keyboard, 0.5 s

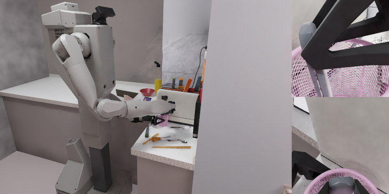R 130 607 1351, -16 51 85, 98 1 18, 24. L 126 663 1341, 100 6 7, 7 0 -100, 82. Camera 717, 0 34 94, 100 0 0

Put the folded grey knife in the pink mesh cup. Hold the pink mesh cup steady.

R> f1 z15 L> x5
